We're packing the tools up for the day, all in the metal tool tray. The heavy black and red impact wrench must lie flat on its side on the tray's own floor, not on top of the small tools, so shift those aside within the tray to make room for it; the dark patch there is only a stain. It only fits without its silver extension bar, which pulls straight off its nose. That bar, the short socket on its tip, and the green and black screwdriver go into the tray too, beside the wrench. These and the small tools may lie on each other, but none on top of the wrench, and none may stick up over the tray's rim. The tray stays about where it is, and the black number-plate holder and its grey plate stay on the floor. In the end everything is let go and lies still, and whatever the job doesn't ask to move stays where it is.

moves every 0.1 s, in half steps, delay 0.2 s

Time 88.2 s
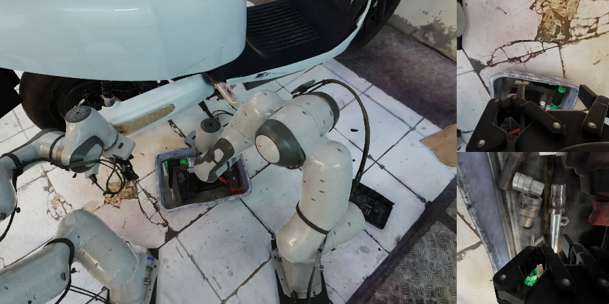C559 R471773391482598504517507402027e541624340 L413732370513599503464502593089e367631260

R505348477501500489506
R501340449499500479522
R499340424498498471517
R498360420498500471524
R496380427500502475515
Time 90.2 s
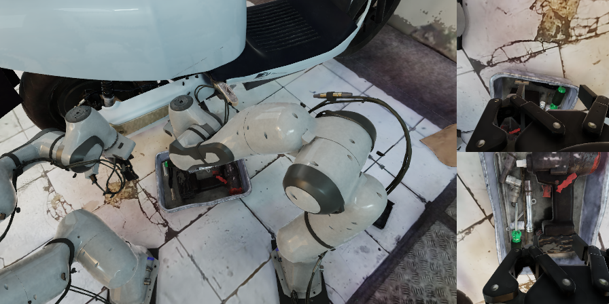C559 R469736379500600500518500402060e549612313 L413732370513599503464502593089e367631260

R502506499
R499504498
R500504500
hold
hold
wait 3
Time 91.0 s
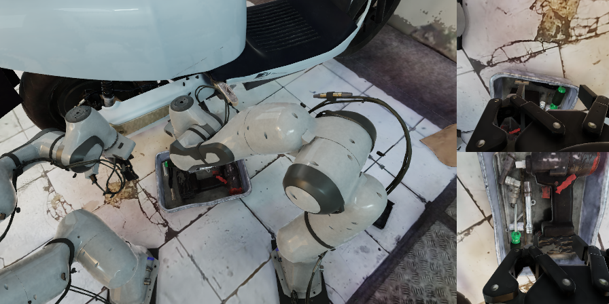C559 R469736378501600499518499402060e549612313 L413732370513599503464502593089e367631260

hold
hold
hold
hold
hold
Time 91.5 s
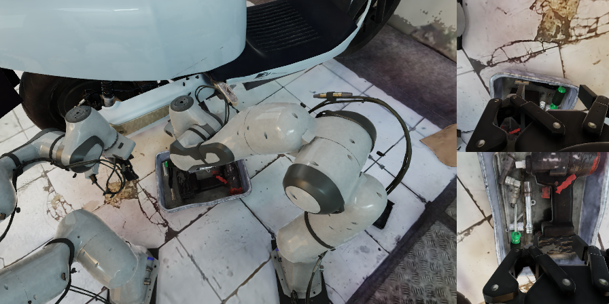C559 R469736378501600499518499402060e549612313 L413732370513599503464502593089e367631260

hold
hold
hold
hold
hold
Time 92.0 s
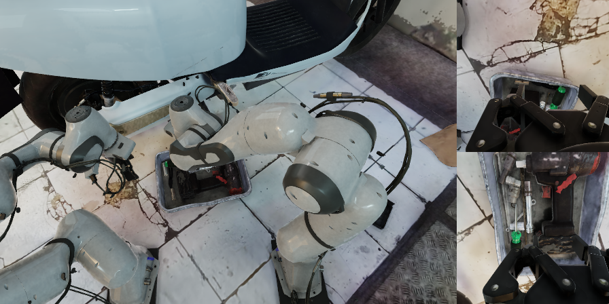C559 R469736379500600500518500402060e549612313 L413732370513599503464502593089e367631260

done
